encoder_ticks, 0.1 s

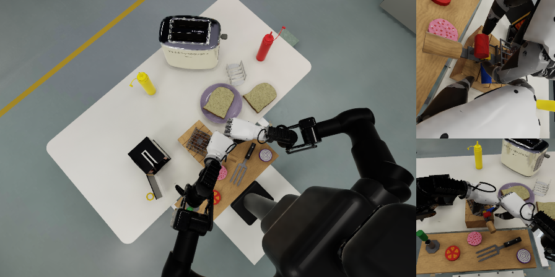R joints 35 -32 19 99 -123 -26 -21, 408 -43 105, 27 73 -63, 75 25 62, 34, tips -21 113 186, -22 168 203, -34 117 152, -55 123 145, -76 129 139. L joints -76 29 -9 -90 113 -19 -16, 376 -11 133, -16 -6 -98, 31 -95 1, 39, tips 20 127 171, 22 201 183, 30 145 130, 52 150 125, 74 154 119. Camera 347 99 953, 13 -12 -98, -71 -71 0
2450,1681,2261,3172,648,1752,1809,34,-21,113,186,-22,168,203,-34,117,152,-55,123,145,-76,129,139,1185,2378,1944,1025,3332,1830,1861,39,20,127,171,22,201,183,30,145,130,52,150,125,74,154,119

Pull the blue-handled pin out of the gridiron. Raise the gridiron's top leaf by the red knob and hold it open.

2450,1700,2258,3154,642,1751,1804,31,-21,113,186,-22,169,203,-34,117,152,-55,123,145,-76,129,139,1187,2377,1947,1025,3334,1830,1862,46,20,127,171,22,200,183,30,145,130,52,150,125,74,154,119
